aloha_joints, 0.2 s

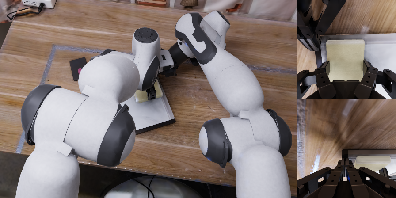R joints 10 70 5 -52 41 103 14, 678 68 33, -33 65 -69, -89 -45 0, 1. L joints -21 35 6 -110 -8 144 10, 603 89 30, -1 -1 -100, -91 -42 1, 62. Camera 20 7 1131, 44 6 -90, 13 -99 0
[-0.359, 0.615, 0.109, -1.917, -0.135, 2.519, 0.181, 0.73, 0.176, 1.213, 0.088, -0.906, 0.714, 1.801, 0.248, 0.01]

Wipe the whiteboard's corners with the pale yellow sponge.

[-0.424, 0.545, 0.125, -2.026, -0.116, 2.558, 0.106, 0.26, 0.177, 1.232, 0.089, -0.905, 0.716, 1.816, 0.236, 0.00]
